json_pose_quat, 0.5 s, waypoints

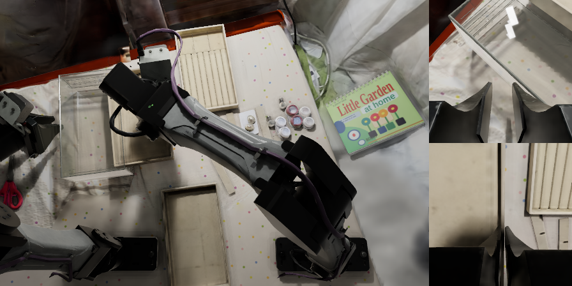R 309 115 75, 53 9 -84, 17 -99 0, 4. L 283 369 66, 70 -55 -46, -62 -78 0, 25. Camera 67 5 771, 24 0 -97, 0 -100 0
{"right": {"position": [0.309, 0.115, 0.075], "rotation": [0.021, -0.957, -0.080, -0.279], "gripper": 0.004}, "left": {"position": [0.283, 0.369, 0.066], "rotation": [0.169, 0.806, -0.282, 0.493], "gripper": 0.025}}

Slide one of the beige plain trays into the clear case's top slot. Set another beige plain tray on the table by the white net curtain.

{"right": {"position": [0.312, 0.137, 0.073], "rotation": [0.028, -0.951, -0.076, -0.298], "gripper": 0.000}, "left": {"rotation": [0.165, 0.806, -0.282, 0.493], "gripper": 0.026}}
